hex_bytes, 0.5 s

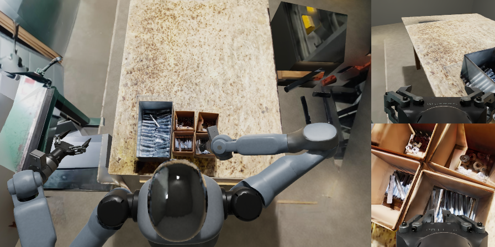R 99 1187 262, -21 96 19, 94 15 31, 15. L -466 976 274, 30 56 77, 93 1 -37, 103. Camera 1248, 1 95 32, 100 -1 0

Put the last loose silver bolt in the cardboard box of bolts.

A8D8DE2D57A591D7AE6B9800800800800800800000
